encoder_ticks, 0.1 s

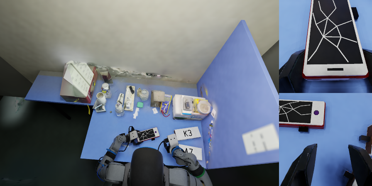R joints 4 -49 -4 -55 98 67 -47, 193 -139 104, 60 24 -76, 37 -93 0, 42. L joints -5 32 -18 -4 -3 11 -49, 231 36 12, 30 -82 -48, -94 -34 0, 69. Camera 6 42 1026, 50 2 -87, 8 -100 2
2097,1496,2002,1419,3158,2806,1508,42,1996,2415,1843,2001,2013,2173,1485,69

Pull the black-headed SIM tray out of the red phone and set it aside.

2036,1523,2103,1443,3185,2796,1415,42,1996,2415,1843,2001,2013,2172,1485,58
